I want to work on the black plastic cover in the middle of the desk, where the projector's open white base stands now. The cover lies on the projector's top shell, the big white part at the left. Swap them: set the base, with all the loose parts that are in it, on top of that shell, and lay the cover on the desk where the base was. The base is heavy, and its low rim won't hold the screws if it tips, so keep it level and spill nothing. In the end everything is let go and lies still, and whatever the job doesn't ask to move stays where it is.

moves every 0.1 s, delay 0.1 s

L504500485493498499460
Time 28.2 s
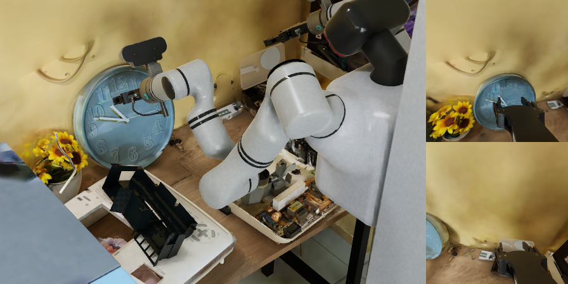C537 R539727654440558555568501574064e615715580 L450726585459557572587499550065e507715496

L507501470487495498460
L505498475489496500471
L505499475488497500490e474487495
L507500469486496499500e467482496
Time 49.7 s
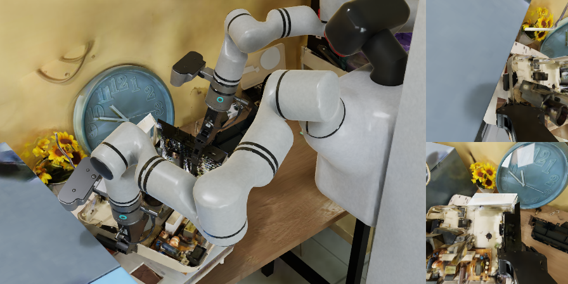C537 R490744552474596504541507591052e561667568 L459749486499595532543472585005e501672427

R490505495 L493507492500498501495
R491505496500500502490 L495507494
R493505496 L496507494500498501495
R495503498500500502490e499495499 L498505496e504507500
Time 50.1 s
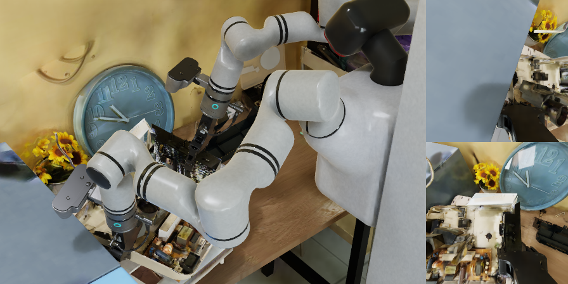C537 R487747550471596504540508591052e560667564 L456752483496595532543472586005e502674427

R497503499e500496503 L499505497
R497503502 L500506500
R496505502 L499507501
R497504500 L499506499
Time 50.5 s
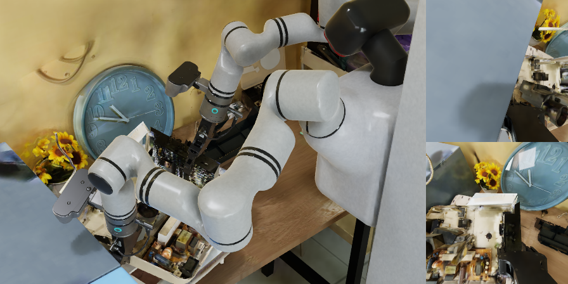C537 R487749549471595504539508592052e560667564 L456754483496595532542472586005e503676427

R498501500 L499503499
R498499501
R498499501
R498499501
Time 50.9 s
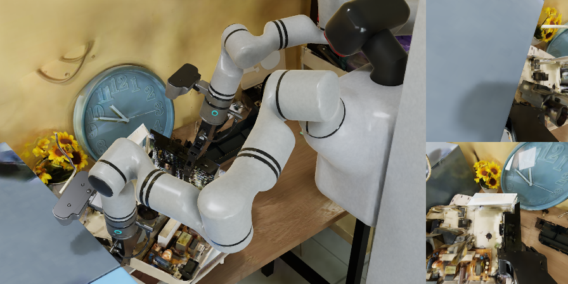C537 R487750549471595504539508592052e560667564 L456754483496595532543472586005e503676427

R498499501
R498499501
R498499501
R498499501
R498499501500501501514
R498499500500501501513
R498500501500500501511
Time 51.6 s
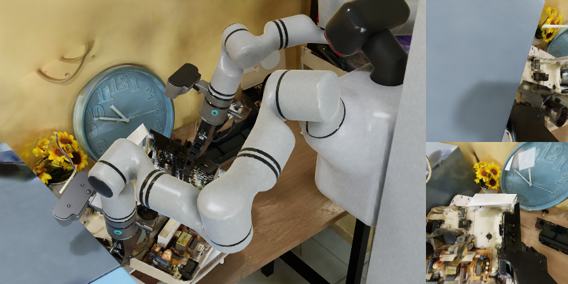C537 R486749549469595504540509591057e560667564 L456755483496595532542472586005e503676427

R504503500
R504503501
R504503501
R504503501
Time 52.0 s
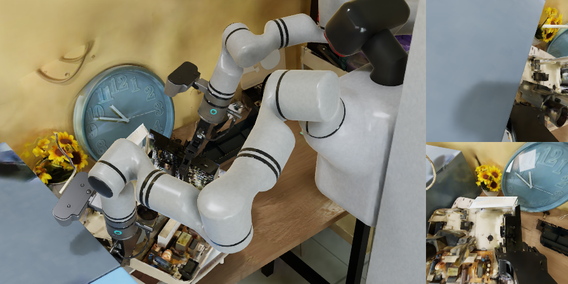C537 R485749549468595504539510591063e560667565 L456755483496595532542472586005e503676427

R509489500 L500502500
R514474500 L501503500
R510481503 L501503500
R511485509502498498500 L501503500
R516483511503495497500 L501505500
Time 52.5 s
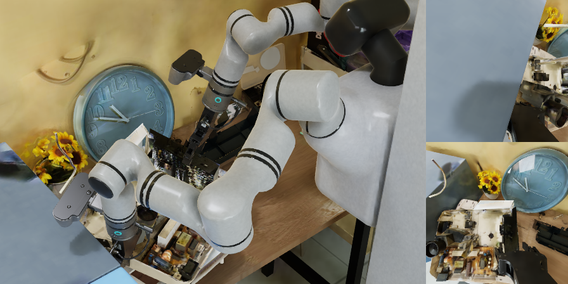C537 R488741549468595504539509592063e561664569 L456755483496595532542472587005e503677427

R517488524507491496500 L502505500
R517498533509487496500 L502505501
R517505536509486495460e508495522 L502504501500501500518
R516506536509486496460e508496520 L503503501500501500518
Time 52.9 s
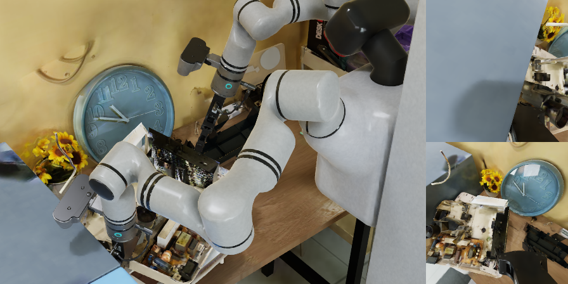C537 R493737558471595508523499597057e563661576 L455756483495595532542473587006e503677427

R513506532509486496472 L503501500500500500515
R512509531509486496491 L503499500
R511510531509487496500 L503486501
R510510531509486496500 L504473502
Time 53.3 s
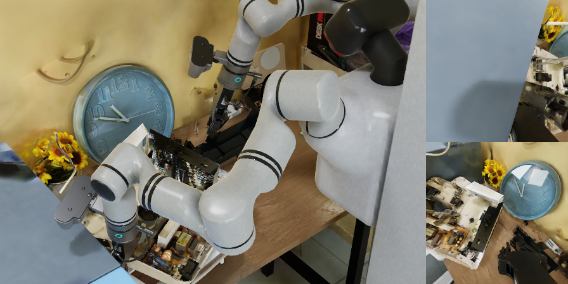C537 R497739571472595515501485599024e567660583 L456756483495595532541473587022e503677427

R510510531510486496500 L504467501
R511511530510486496500 L505468500
R511510530509486496500 L506467501
R510510530508487496500 L507465502
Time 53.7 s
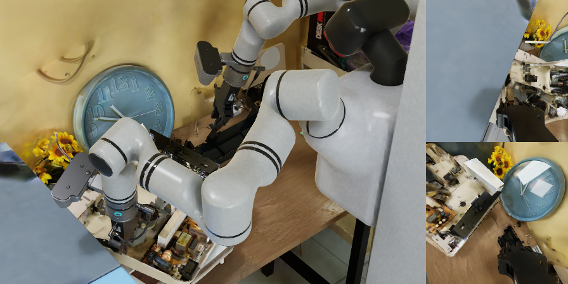C537 R500742583472594522478472593024e570661588 L456743483494594533541472587023e503670426

R507507519505493497500 L506478501
R508507518506492497500 L506478502
R508508523508488496500 L508471503e497488500
R508507520506493497500 L506477503e497492501
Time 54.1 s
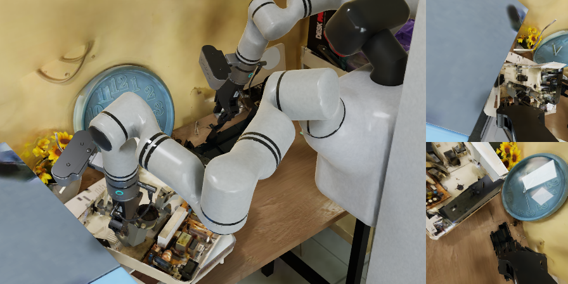C537 R503745594472592527460463584024e573662593 L458729485494594533541472587023e502664425

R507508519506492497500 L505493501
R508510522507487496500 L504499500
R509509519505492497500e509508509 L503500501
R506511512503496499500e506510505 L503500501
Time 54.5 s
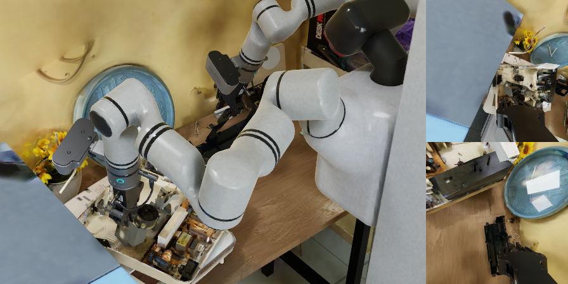C537 R504747600471591530449458575024e576663595 L458727485494594532541473587023e501662425

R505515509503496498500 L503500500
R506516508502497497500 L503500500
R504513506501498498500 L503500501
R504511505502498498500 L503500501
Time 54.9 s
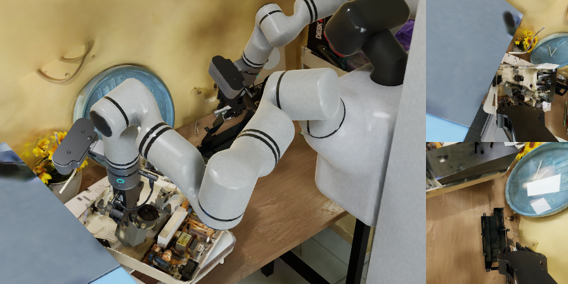C537 R505751605470590532444456571024e578666597 L458727485494594532541473587023e501662425

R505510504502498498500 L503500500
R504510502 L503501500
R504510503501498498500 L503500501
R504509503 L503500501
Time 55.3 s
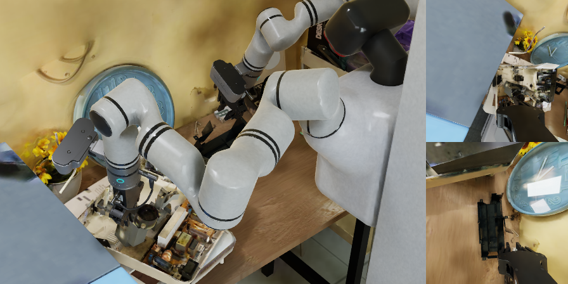C537 R505754606469589533442455568024e578667597 L458727485494594532541473587023e501662425

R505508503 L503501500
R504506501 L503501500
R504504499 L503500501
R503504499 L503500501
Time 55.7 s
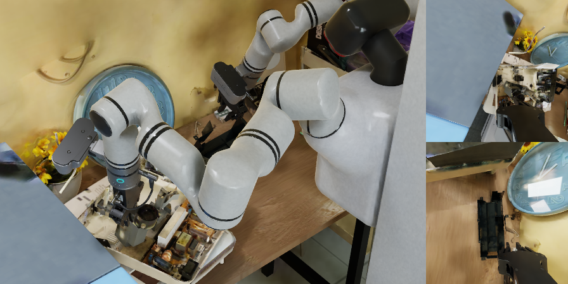C537 R506755608469589533441455567024e579668598 L458727485494594532541473587023e501662425

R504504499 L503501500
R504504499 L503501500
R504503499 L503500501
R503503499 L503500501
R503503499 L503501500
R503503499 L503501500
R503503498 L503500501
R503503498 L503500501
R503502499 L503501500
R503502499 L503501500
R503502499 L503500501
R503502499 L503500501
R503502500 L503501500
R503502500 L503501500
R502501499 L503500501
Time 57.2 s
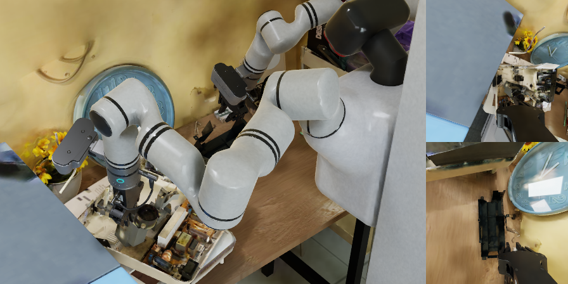C537 R506756607470590533441456567024e579669597 L458727485494594532541473587023e501662425

R502501499 L503500501
R501501500 L503501500
L503501500
L503500501
L503500501
L503501500
L503501500
L503500501
L503500501
R489505490498497503500 L503501500
R478509480495494506500 L503501500
R484508484495495505500 L503500501
R485508486495496505500 L503500501
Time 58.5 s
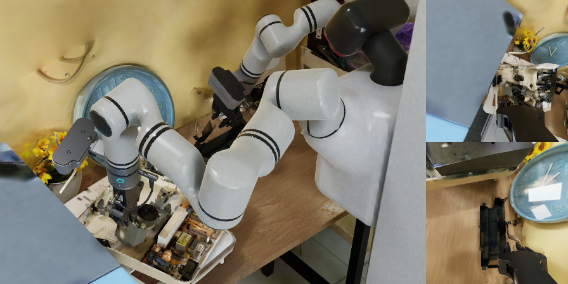C537 R501758603464589528439455566024e578671596 L458727485494594532541473587023e501662425

R478510482494495507500 L503501500
R484508485495496505500 L503501500
R492513497 L503500501
R492519505 L503500501
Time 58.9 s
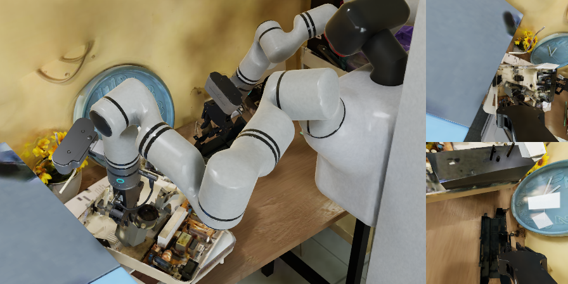C537 R494761598457588520439455565024e579674595 L458727485494594532541473587023e501662425

R495514501 L503501500
R497512499 L503501500
R495513503 L503500501
R497509502500500500476 L503500501
